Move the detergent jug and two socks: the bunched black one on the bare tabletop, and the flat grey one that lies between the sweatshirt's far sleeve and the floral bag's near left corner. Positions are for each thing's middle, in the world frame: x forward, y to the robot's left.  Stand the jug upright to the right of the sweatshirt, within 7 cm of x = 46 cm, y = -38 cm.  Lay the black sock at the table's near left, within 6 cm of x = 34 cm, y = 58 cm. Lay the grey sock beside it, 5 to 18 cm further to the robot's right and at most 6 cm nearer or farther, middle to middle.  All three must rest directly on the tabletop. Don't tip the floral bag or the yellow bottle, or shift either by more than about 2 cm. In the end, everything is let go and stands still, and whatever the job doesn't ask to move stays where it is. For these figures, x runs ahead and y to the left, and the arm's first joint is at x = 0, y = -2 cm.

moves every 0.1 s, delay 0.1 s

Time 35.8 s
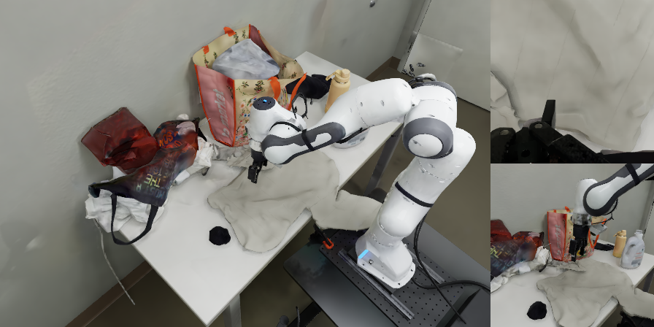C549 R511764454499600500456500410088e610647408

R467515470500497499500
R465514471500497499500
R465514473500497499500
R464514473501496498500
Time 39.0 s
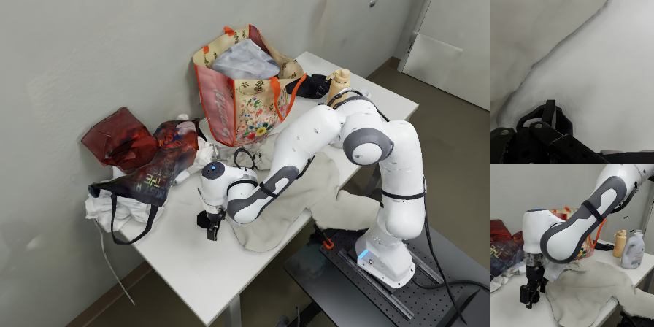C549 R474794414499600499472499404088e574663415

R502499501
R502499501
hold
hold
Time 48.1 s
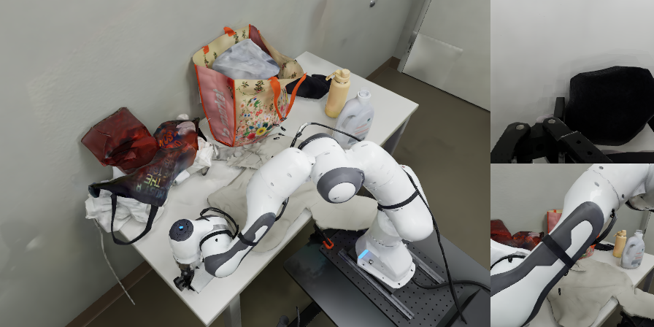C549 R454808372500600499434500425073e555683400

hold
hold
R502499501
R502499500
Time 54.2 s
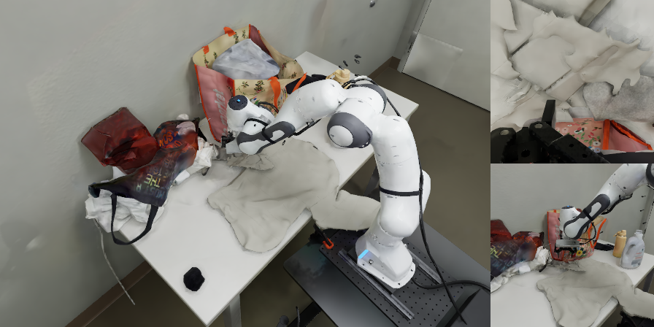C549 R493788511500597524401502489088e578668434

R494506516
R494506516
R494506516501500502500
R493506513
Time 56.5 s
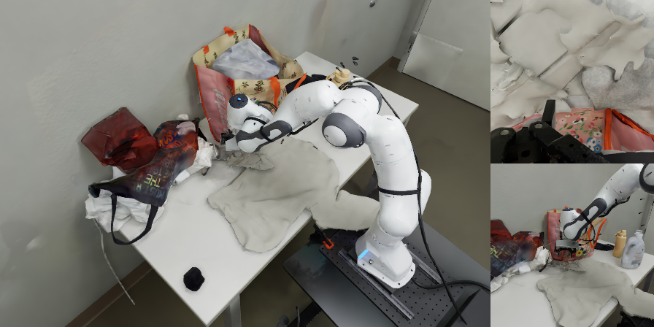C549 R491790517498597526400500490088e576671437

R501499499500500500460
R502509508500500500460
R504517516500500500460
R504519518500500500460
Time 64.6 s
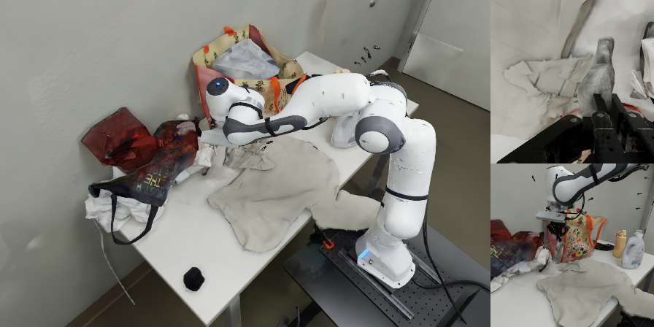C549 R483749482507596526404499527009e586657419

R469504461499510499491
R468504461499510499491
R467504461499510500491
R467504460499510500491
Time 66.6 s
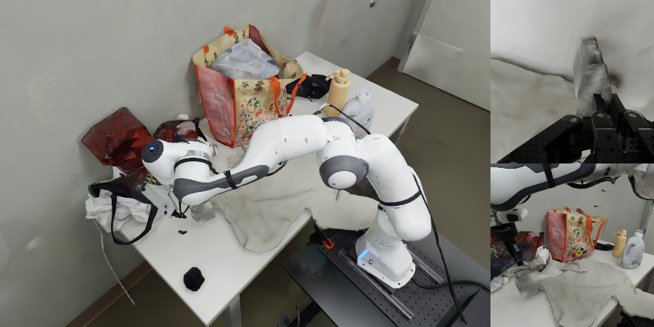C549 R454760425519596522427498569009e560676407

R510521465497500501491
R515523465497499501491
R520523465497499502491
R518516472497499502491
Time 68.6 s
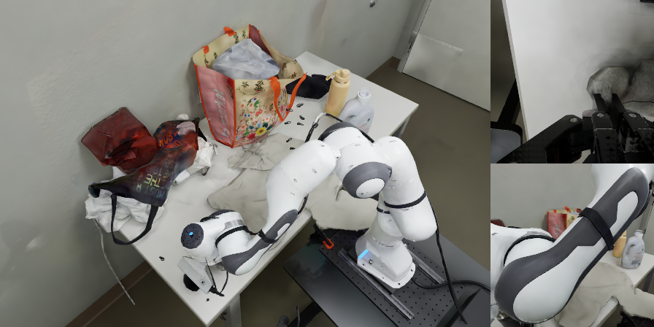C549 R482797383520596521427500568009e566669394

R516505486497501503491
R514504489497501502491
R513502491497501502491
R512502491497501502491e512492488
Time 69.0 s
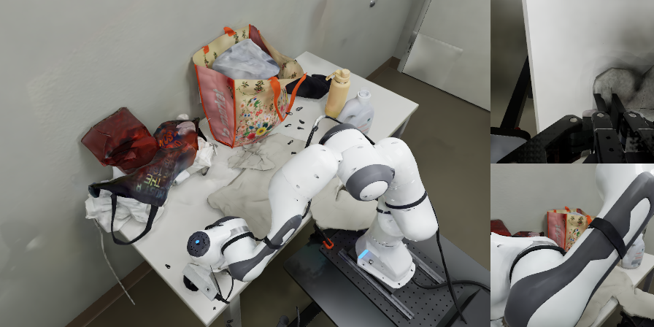C549 R485800379520596522427500568009e567669392

R512502490497501502491e512492486
R512502489497501502491
R511501489497500502491
R510501491496500502491
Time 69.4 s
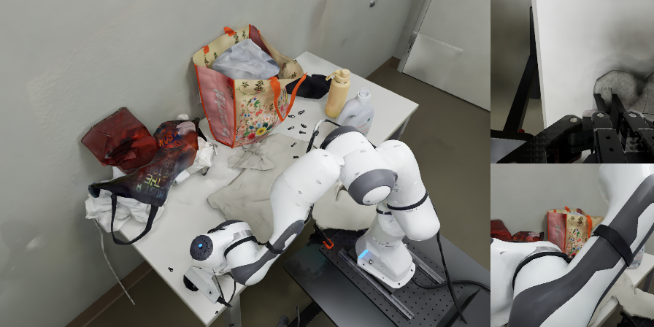C549 R487802377520596522427499569009e568669390

R508499494496500502491
R506498496497500502491e510492494
R506497496497500502491e510492494
R505496496497500502491
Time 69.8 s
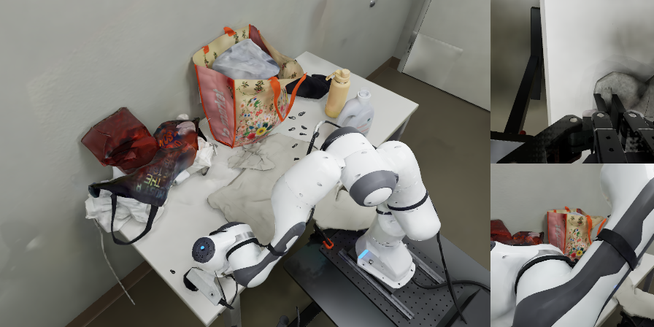C549 R488803377519596522427499569009e568669389

R505496495496500502491
R505496496496500502491
R505496497497499501491
R504497498
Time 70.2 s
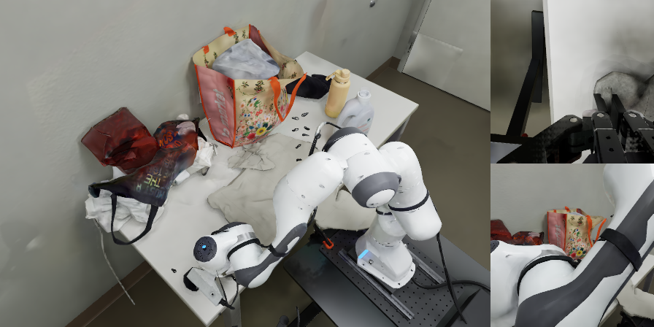C549 R489803376518596520428499569009e569668388

R502498499
hold
hold
hold
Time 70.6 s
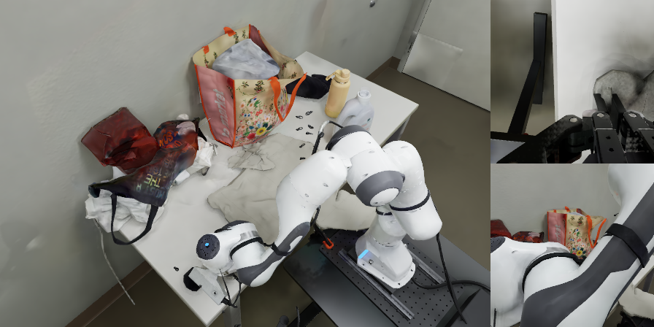C549 R490802376518597519427500568009e571666388

R499502500
R499502500
R499502500
R499502500
R499502500
R499502500
R499501500
R499501500500500500540
R499501500500500500540
R499486500500500500540
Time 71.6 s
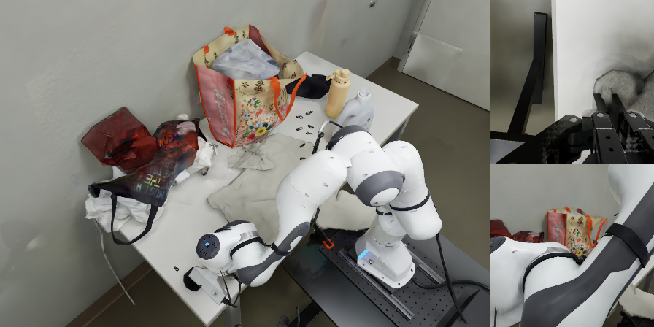C549 R490802376518597519427500568014e571666388

R498470500500500500540
R495452501500500500540
R493437503500500499540
R487431507500500499540
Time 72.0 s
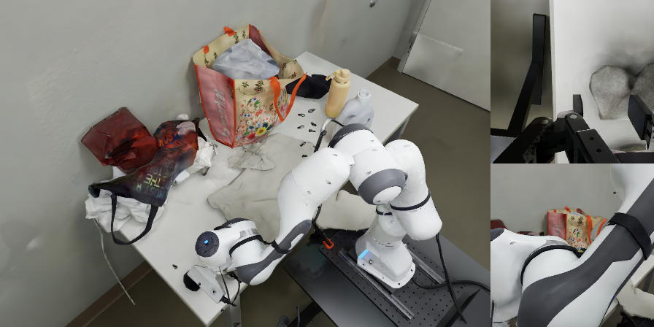C549 R488796376517597519427499568050e573665388

R481432511500501498533e514489502
R474438514500501498524e505496501
R469445516500501498515
R468451514500500498506
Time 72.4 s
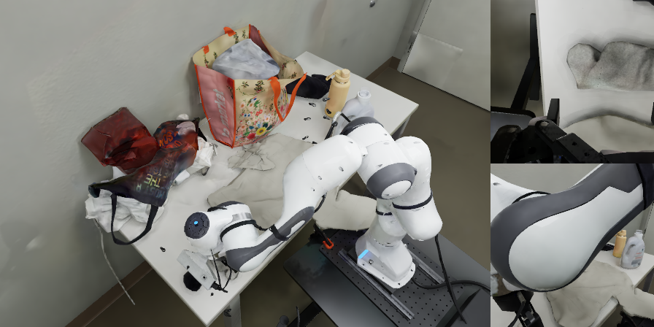C549 R482778379516597519427499569085e577661389

R468456512
R477471507501500497500
R485485504501500497500
R493496501501501496500
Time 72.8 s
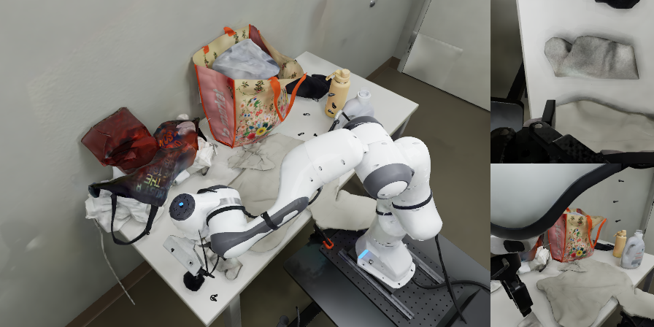C549 R474765383515597519427498568088e576662390

R497500501501501496500
R498499501500501497500
R498498501
R499497501
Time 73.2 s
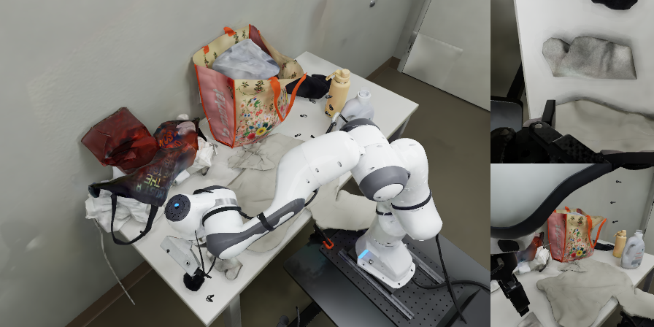C549 R473766383517597519427499568088e574663390

R499497501
hold
hold
hold
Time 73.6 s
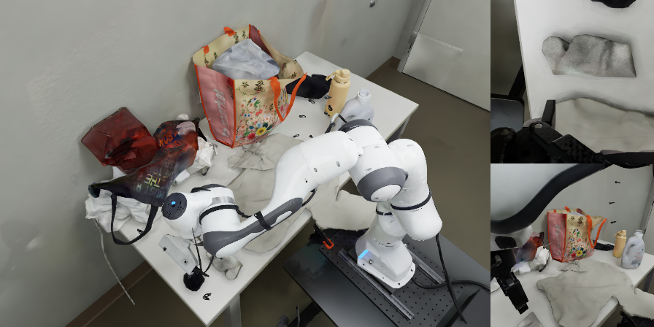C549 R472765383518597519427500569088e573664390

hold
hold
hold
hold
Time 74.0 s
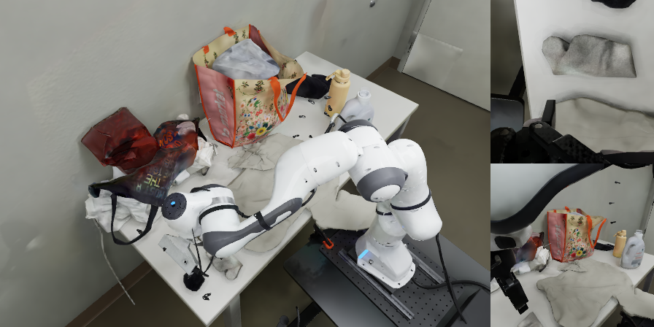C549 R472765383518597519427500569088e573664390

hold
hold
hold
hold
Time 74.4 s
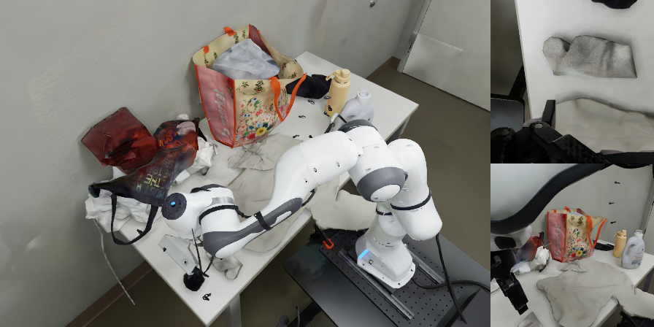C549 R472765383518597519427500569088e573664390

hold
hold
hold
hold
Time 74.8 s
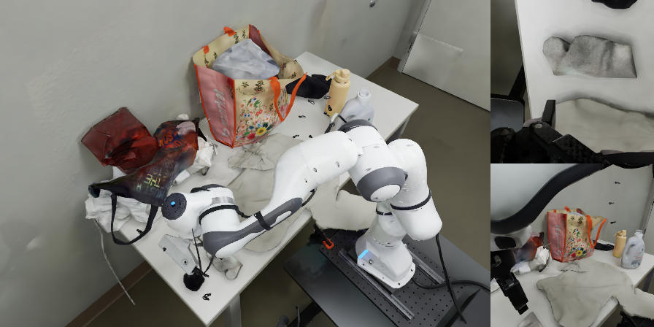C549 R472765383518597519427500569088e573664390

done
